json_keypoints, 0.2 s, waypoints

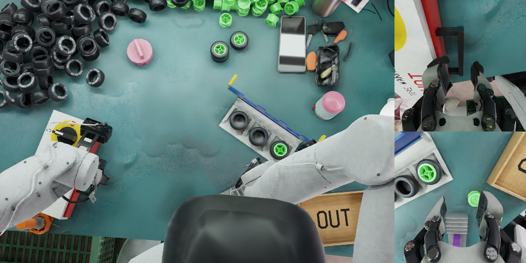R 275 -175 75, 19 -29 -94, -84 -55 0, 53. L 247 293 84, 0 0 -100, -27 -96 0, 33. Camera 167 31 1299, 17 1 -99, 7 -100 0
{"right": {"points": [251.7, -140.9, 188.0, 305.2, -155.5, 75.5, 244.4, -195.2, 75.2]}, "left": {"points": [247.2, 292.9, 204.2, 240.0, 267.6, 84.2, 254.2, 318.7, 84.3]}}

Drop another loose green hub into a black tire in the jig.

{"right": {"points": [237.1, -141.3, 187.6, 290.6, -154.6, 74.8, 229.8, -195.6, 74.7]}, "left": {"points": [247.0, 293.2, 204.0, 239.5, 267.0, 84.1, 254.1, 318.6, 83.9]}}
